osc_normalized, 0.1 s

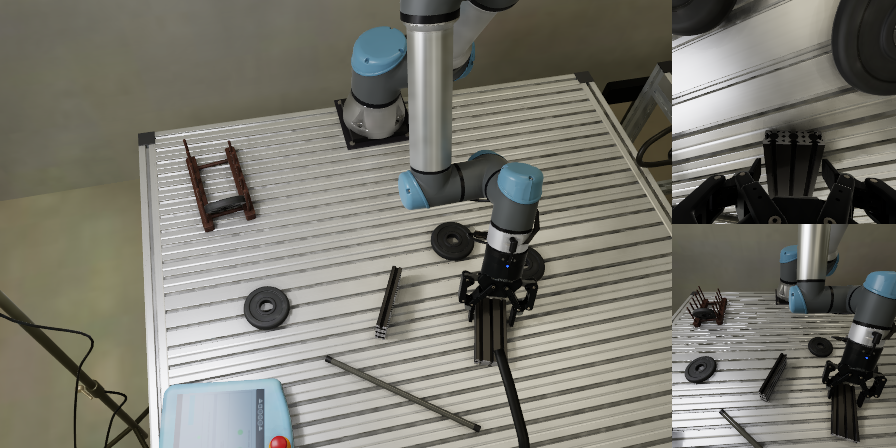R 579 87 13, 46 -17 -87, 34 94 -1, 77. Camera 997 -316 1126, -53 12 -84, 22 98 0

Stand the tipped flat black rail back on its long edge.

[0.002, 0.000, 0.001, 0.000, 0.000, 0.000, -0.15]
